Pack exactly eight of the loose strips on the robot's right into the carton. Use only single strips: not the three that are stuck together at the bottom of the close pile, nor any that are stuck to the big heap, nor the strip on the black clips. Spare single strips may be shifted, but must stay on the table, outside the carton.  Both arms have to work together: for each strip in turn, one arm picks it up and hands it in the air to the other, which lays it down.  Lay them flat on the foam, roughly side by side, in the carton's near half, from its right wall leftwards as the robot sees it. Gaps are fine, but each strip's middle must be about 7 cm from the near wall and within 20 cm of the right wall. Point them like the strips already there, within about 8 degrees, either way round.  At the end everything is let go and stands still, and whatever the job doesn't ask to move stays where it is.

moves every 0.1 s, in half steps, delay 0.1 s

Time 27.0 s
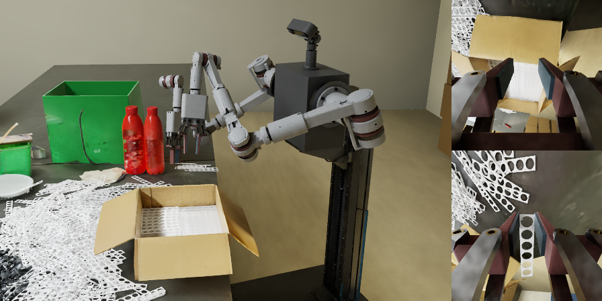C521 R450688716496592460569531565020e475686791 L471657662494593465597514520034e512634631

R536450375489540477500e529470376
R544454386491536478500e535468389
R546458400495530479500e536468402
R546464415496526482500e535470417
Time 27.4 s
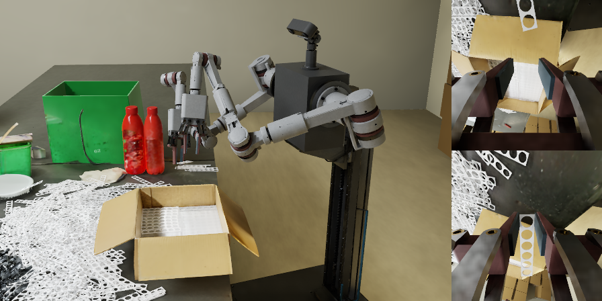C521 R457678690498589455591520537020e481680766 L471657662494593465597514520034e512634631

R542470432497522486500e532476435
R533478450500514489500e524480453
R519486471500506494500e514488473
R508494490e505496491
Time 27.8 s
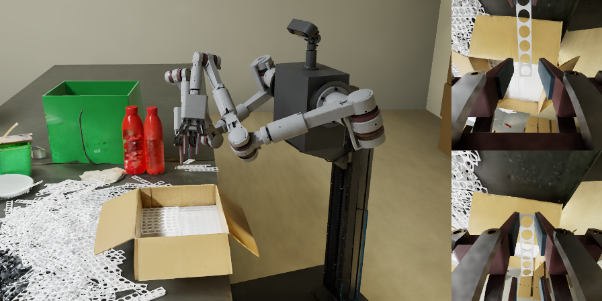C521 R465672677501589454597511523020e487675753 L471657662494593465597514520034e512634631

hold
hold
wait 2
L500512496
L499524491500498500500
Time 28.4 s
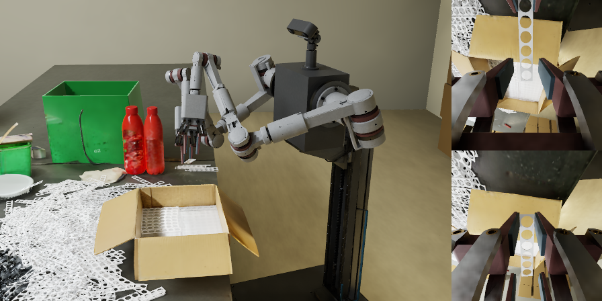C521 R465672677501589454597511523020e487674752 L471658662493593465597514520034e512634631

L499526491
Re487500512 L499524491
Re484500515 L498522493
R497502503 L498520493500498500500e506526502
